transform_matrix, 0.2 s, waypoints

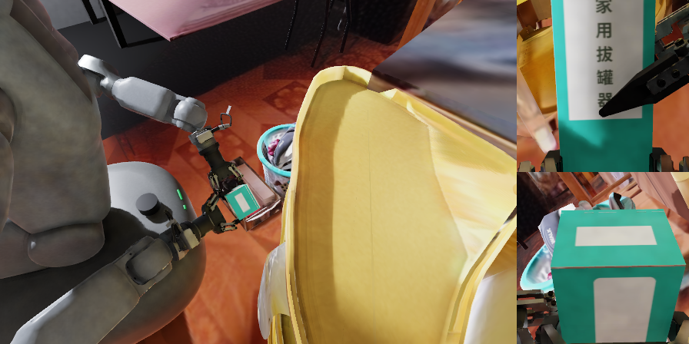R 345 -83 253, 86 39 -32, 17 -82 -55, 76. L 352 -49 216, 19 -71 -68, -98 -10 -16, 59. Camera 224 -483 918, 26 56 -78, 91 -42 0
right matrix: 0.474 0.170 0.864 0.345 -0.418 -0.820 0.391 -0.083 0.775 -0.547 -0.317 0.253; gripper: 0.076
left matrix: -0.043 -0.982 0.185 0.352 -0.697 -0.103 -0.709 -0.049 0.715 -0.160 -0.680 0.216; gripper: 0.059

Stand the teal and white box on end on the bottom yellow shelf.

right matrix: 0.474 0.169 0.864 0.344 -0.418 -0.820 0.390 -0.084 0.775 -0.546 -0.318 0.252; gripper: 0.036
left matrix: -0.051 -0.980 0.191 0.352 -0.693 -0.103 -0.713 -0.049 0.719 -0.168 -0.675 0.217; gripper: 0.086
